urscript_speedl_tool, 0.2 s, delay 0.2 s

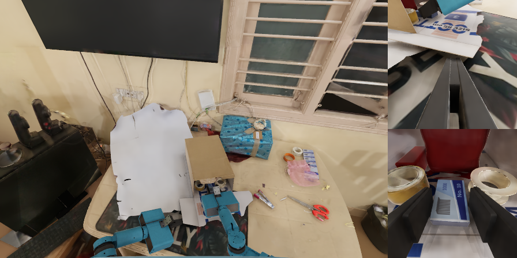R 90 806 482, -17 44 88, 98 0 19, 40. L -59 806 326, 77 47 42, 47 0 -88, 0. Base. Camera 831, 0 66 75, 100 0 0

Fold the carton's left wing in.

speedl(in_tool([0.000, 0.000, 0.000, 0.00, 0.00, 0.00]), a=5) # right
rq_move(120) # right
speedl(in_tool([0.090, 0.005, 0.029, 0.00, 0.00, 0.00]), a=5) # left
rq_move(255) # left
set_base([0.000, 0.000, 0.00])
